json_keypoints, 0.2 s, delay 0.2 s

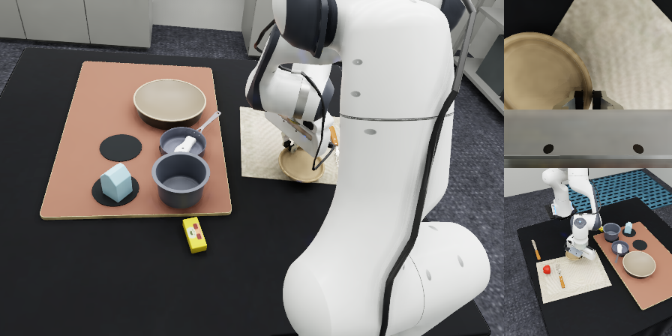R 554 -68 59, -1 0 -100, 86 51 -1, 10. Camera -202 251 727, 69 -21 -69, -15 -98 15
{"arm": {"points": [555.3, -68.6, 178.8, 541.2, -76.0, 59.0, 566.8, -60.7, 58.7]}}

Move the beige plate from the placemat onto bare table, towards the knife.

{"arm": {"points": [459.3, -132.8, 174.1, 450.0, -135.2, 54.1, 469.1, -129.1, 54.1]}}
